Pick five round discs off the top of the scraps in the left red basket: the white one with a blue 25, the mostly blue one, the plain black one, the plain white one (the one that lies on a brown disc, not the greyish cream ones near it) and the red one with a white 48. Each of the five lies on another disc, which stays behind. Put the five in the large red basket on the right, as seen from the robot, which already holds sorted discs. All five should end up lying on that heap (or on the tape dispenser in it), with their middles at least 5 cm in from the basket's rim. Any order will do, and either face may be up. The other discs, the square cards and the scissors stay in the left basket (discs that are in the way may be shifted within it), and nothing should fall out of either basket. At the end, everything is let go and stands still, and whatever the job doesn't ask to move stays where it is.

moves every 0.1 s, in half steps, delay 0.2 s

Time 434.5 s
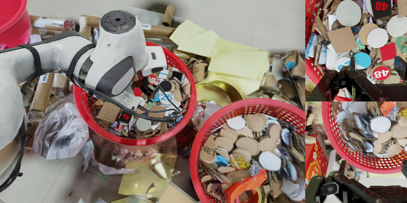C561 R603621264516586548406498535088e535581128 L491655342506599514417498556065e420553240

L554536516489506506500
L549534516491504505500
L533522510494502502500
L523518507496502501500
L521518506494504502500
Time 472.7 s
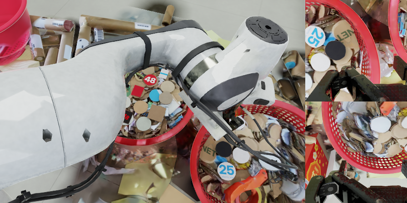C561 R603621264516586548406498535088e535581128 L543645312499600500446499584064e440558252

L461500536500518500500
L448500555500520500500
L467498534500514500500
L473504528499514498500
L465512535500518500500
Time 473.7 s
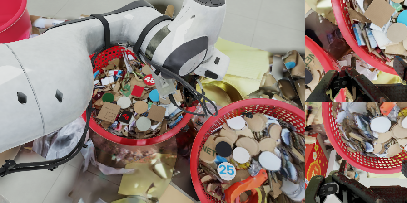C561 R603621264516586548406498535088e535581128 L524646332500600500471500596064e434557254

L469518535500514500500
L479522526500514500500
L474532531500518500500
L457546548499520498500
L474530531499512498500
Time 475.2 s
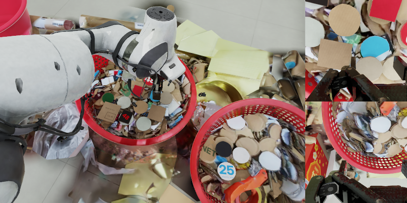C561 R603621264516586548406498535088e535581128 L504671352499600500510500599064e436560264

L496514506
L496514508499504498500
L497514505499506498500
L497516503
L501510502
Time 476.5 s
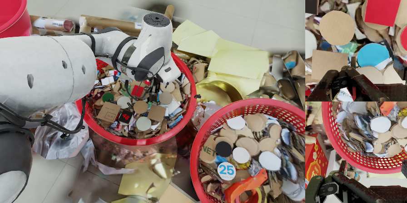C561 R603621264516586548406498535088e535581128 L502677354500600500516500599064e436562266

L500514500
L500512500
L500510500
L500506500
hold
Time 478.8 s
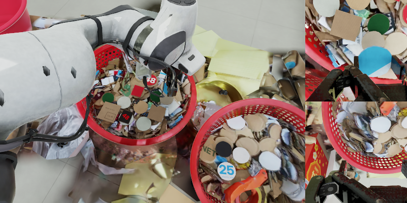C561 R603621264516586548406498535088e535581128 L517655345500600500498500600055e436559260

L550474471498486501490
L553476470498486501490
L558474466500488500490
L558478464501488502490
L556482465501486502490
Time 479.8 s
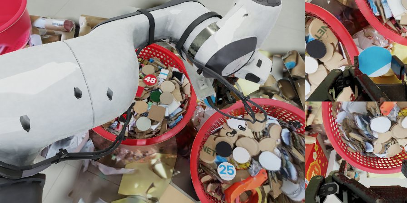C561 R603621264516586548406498535088e535581128 L547643327500600500473500596055e447563261

L558500466500486500490
L556502465501486502490
L558506464501488502490
L559512468501488502490
L557518467500486500490
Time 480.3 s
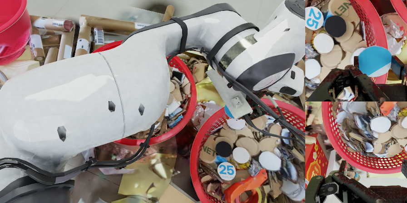C561 R603621264516586548406498535088e535581128 L563643317500600500462500593055e455568262

L555520469501486502490
L553528468501488502490
L550532471501488502490
L543534476500488500490
L530520488502492499490
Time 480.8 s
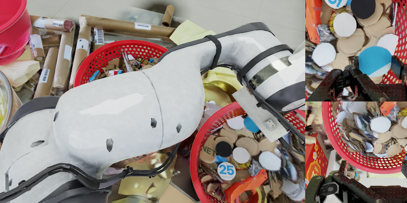C561 R603621264516586548406498535088e535581128 L577650308500600499451500587055e465575263

L518520492503494501490
L513522494501494502490
L514526491500494500490
L515522495
L510514497502498499490
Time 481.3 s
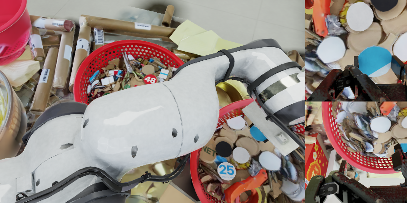C561 R603621264516586548406498535088e535581128 L583657305499600499445500584055e470580264

L507512496501496502490
L507512496
L508510498
L506508498502498499490
L506508498
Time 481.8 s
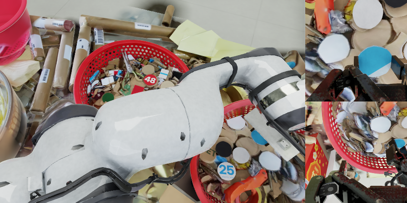C561 R603621264516586548406498535088e535581128 L586661304499600499443501582055e472583264

L501506497
hold
hold
hold
L500504500
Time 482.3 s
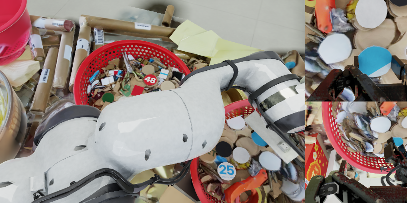C561 R603621264516586548406498535088e535581128 L587663303500600499442501582055e473583264

L500510500
L500512500
L501512502
L500512500
L500512500
L502514499
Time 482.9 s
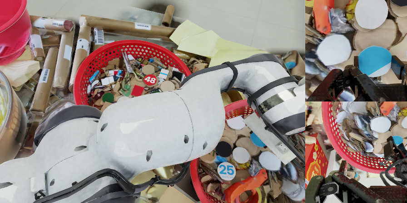C561 R603621264516586548406498535088e535581128 L586665303500600500442500582055e473583264

L501514502
L501512502
L501516502
L500500500
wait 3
L500490500500500500514
L500478500500500500508
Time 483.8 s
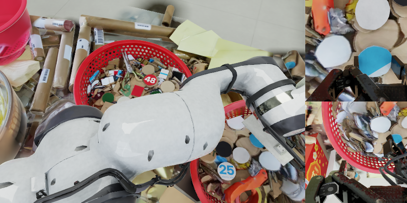C561 R603621264516586548406498535088e535581128 L587667303500600500442500582055e473583264

L483438512500504500507
L466406524500510500500
L444400541498512501500
L435418546496512501500
L441452544498510501500
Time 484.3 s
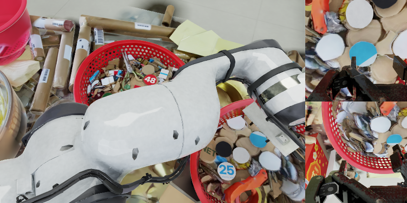C561 R603621264516586548406498535088e535581128 L582653307500600501446499584063e469579263

L447466538500510500500
L449472531498510501500
L468484519
L464488526497504499500
L457490531499506498500
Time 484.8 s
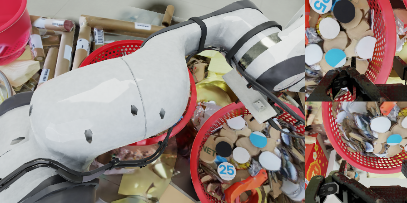C561 R603621264516586548406498535088e535581128 L568641318499600500453499588063e460572264

L440484543499508498500
L461486528499506498500
L468496523500506500500
L461500529500508500500
L440496547500508500500
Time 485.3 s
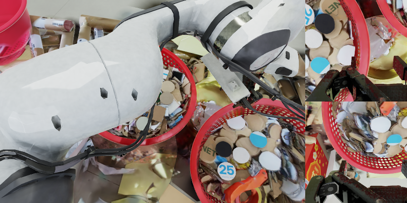C561 R603621264516586548406498535088e535581128 L557637326500600500457500590062e453567264

L459494530
L467502521497506499500
L461508529499508498500
L440508547499508498500
L459502528
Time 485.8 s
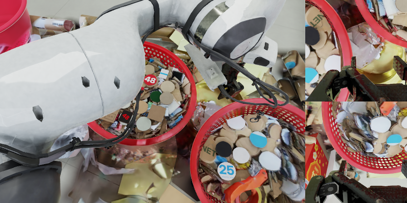C561 R603621264516586548406498535088e535581128 L546638335499600500462500593062e449565264

L469508521500506500500
L463512529500508500500
L440516547500508500500
L459508530
L469512521499504498500
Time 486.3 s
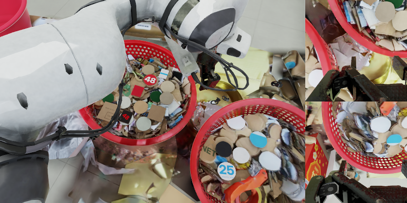C561 R603621264516586548406498535088e535581128 L534640345499600500468499595062e444564265

L464520526499506498500
L443526546499508498500
L463516529499506498500
L473516519500506500500
L466524524500508500500
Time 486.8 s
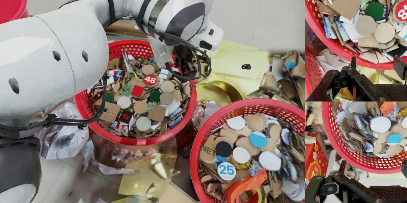C561 R603621264516586548406498535088e535581128 L522645354499600500472500596062e441563266

L447536543500508500500
L466524530
L477526520499506498500
L470532524499508498500
L452548539499508498500
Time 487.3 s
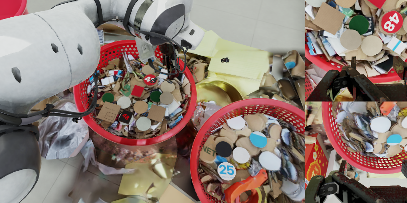C561 R603621264516586548406498535088e535581128 L513651361499600500478500597062e439563268

L471532526
L482532516500504500500
L478540518500508500500
L466556530500508500500
L476542523
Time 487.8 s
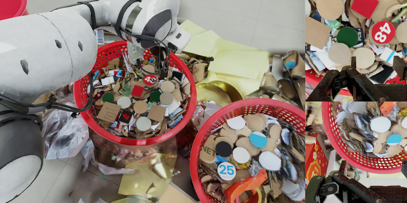C561 R603621264516586548406498535088e535581128 L505660367499600500483500599062e438564271

L489528510501504497500
L493526504501506497500
L490534508
L492528509
L496518508500502500500
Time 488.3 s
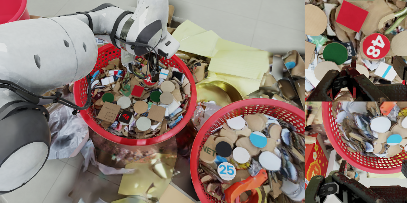C561 R603621264516586548406498535088e535581128 L499670371499600500487500599062e438566274

L497514505
L496514506500504500500
L496514506
L495514504
L497514503
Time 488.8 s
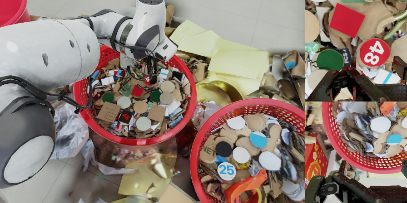C561 R603621264516586548406498535088e535581128 L498675373499600500489500599062e439567276

L499510503
L499504504
hold
hold
hold
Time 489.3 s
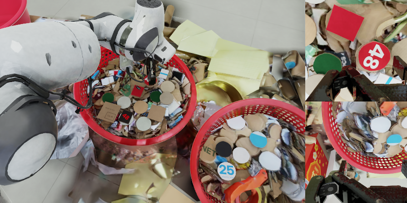C561 R603621264516586548406498535088e535581128 L497677373499600500489500599062e439568277

hold
L498504501
L498512501
L498516501
L500518500
L498512501
L498510501
L500508500
L500506500
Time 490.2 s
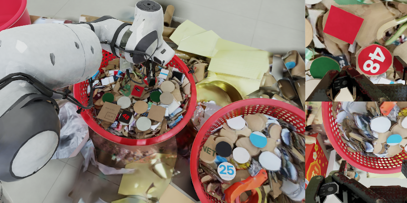C561 R603621264516586548406498535088e535581128 L496680373499600500490500599062e439569278

L500502500
hold
hold
L499500498500502500483
L499498498500502500483
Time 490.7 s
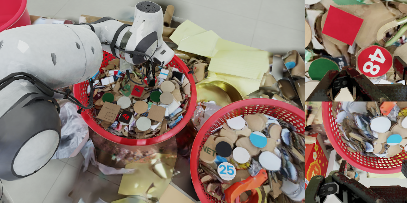C561 R603621264516586548406498535088e535581128 L496681373499600500490500599062e439569279

L499498498500500500487
L499500498500500500491
L500500500500500500491
L500500500500500500491
L500484500
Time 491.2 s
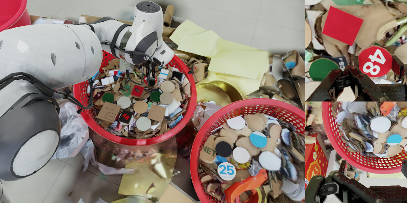C561 R603621264516586548406498535088e535581128 L496681373499600500490500600055e439568278

L500468500
L513430487498492501490
L526404477498484501490
L545396462498480501490
L548408455500480500490
L557426450500482500490
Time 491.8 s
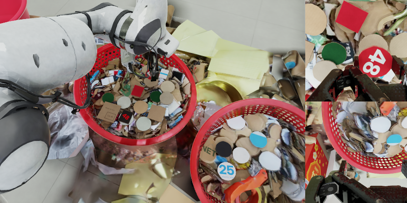C561 R603621264516586548406498535088e535581128 L500666370499600500483500598055e438565273

L562430446498482501490
L557444450498484501490
L550460459498486501490
L545470462500486500490
L529480474500492500490
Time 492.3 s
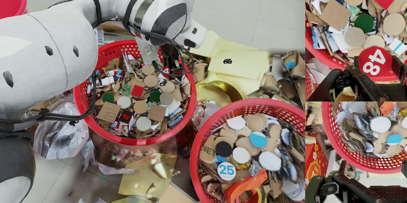C561 R603621264516586548406498535088e535581128 L515647358499600500467500594055e438562266

L532480471500492500490
L538482467498490501490
L556476452498488501490
L536482469500492500490
L530490476500492500490
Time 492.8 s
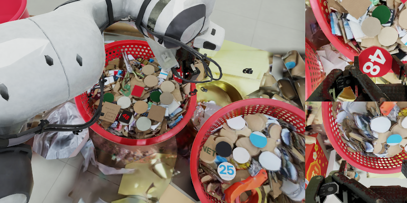C561 R603621264516586548406498535088e535581128 L525642349500600500458500591055e440561263

L538492469500488500490
L561486449500488500490
L540490468498494501490
L532498477498492501490
L539500471498488501490
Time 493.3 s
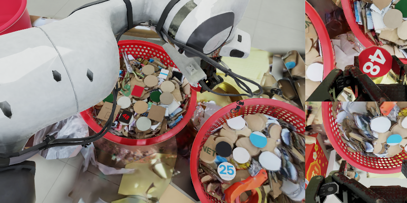C561 R603621264516586548406498535088e535581128 L536638338500600500450500587055e443562261

L560498447500488500490
L539496466500492500490
L531504477500492500490
L539510471498490501490
L561514449498488501490
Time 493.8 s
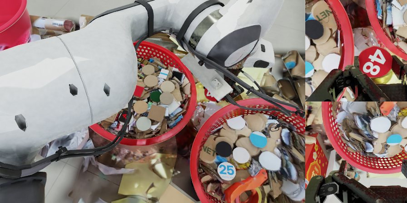C561 R603621264516586548406498535088e535581128 L546638330500600500443500582055e447563261

L542506467500492500490
L531512479500492500490
L538520473500488500490
L557530454500488500490
L539520471501492502490
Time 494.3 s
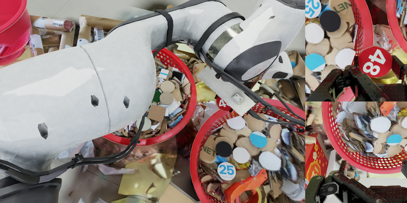C561 R603621264516586548406498535088e535581128 L556641322500600499436500577055e451565261

L527522481500492500490
L529534478500490500490
L543548465500488500490
L532536477500492500490
L516524493500494500490
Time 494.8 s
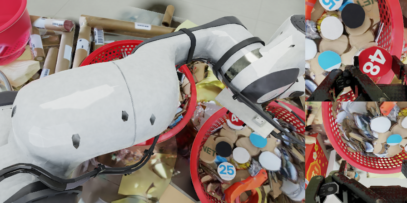C561 R603621264516586548406498535088e535581128 L565649313500600499429500570055e456568261

L509524495500494500490
L513534489500494500490
L514530491
L508518498500496500490
L506512498
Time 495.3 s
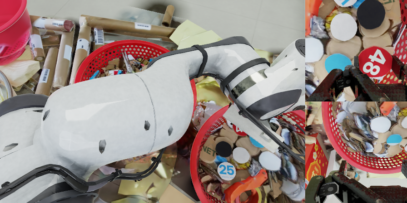C561 R603621264516586548406498535088e535581128 L570657309499600499425500566055e460571262

L507514496500496500490
L507516496
L505516496
L506514498502498499490
L504508499
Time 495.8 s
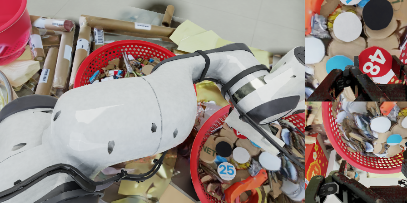C561 R603621264516586548406498535088e535581128 L571661308500600499423500564055e461572262

L504504499
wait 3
L501506502
L501512502
L500514500
L502514499
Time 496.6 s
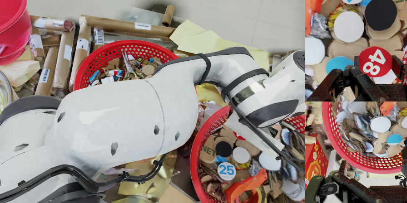C561 R603621264516586548406498535088e535581128 L572663308500600500423500564055e462572262

L500512500
L500510500
L500514500
L500500500
hold
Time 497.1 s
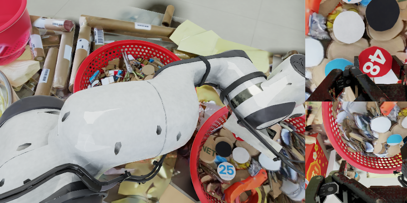C561 R603621264516586548406498535088e535581128 L572665308500600500423500564055e462573262

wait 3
L499490498500500500533
L497478497500500500533
L488446489500500500531
L479424482498500501521
L472416471498500501512
L469426468
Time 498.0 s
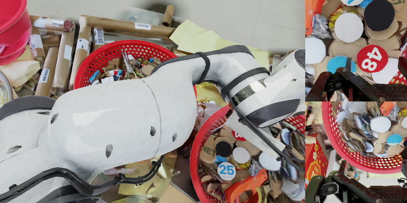C561 R603621264516586548406498535088e535581128 L571658307500600500423500564081e460570260

L466434467
L464434466
L478460478
L493490492
L503512501
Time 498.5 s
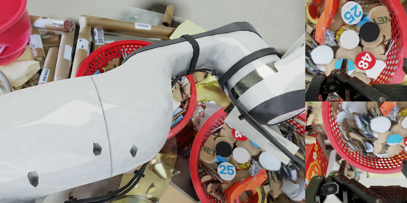C561 R603621264516586548406498535088e535581128 L563639300500600500423500564088e451563254

L503504501
L500494500
hold
hold
hold
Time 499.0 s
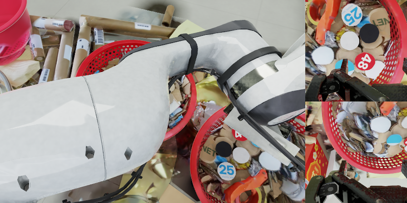C561 R603621264516586548406498535088e535581128 L563639299500600500423500564088e450563254

hold
hold
hold
hold
hold
